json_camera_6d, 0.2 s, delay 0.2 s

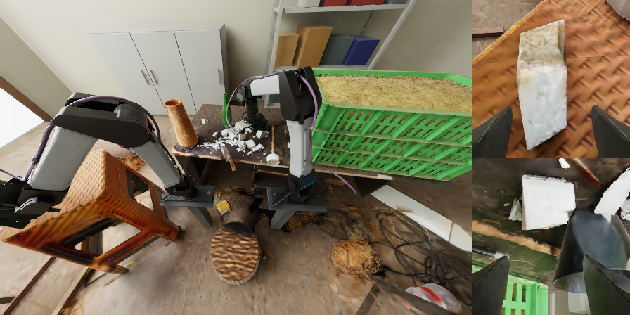R 135 -177 758, 22 52 83, -60 -59 53, 57. L -637 149 411, -90 6 43, 24 -77 59, 60. Camera 547, -3 -65 -76
{"right": {"position": [0.135, -0.177, 0.758], "rotation": [-0.766, 0.617, -0.182, -0.605, -0.594, 0.531], "gripper": 0.057}, "left": {"position": [-0.637, 0.149, 0.411], "rotation": [-0.368, -0.636, -0.679, 0.238, -0.770, 0.592], "gripper": 0.060}}

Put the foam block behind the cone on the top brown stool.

{"right": {"position": [0.136, -0.178, 0.758], "rotation": [-0.766, 0.617, -0.181, -0.604, -0.594, 0.531], "gripper": 0.057}, "left": {"position": [-0.634, 0.087, 0.364], "rotation": [-0.327, -0.682, -0.654, 0.274, -0.731, 0.625], "gripper": 0.061}}
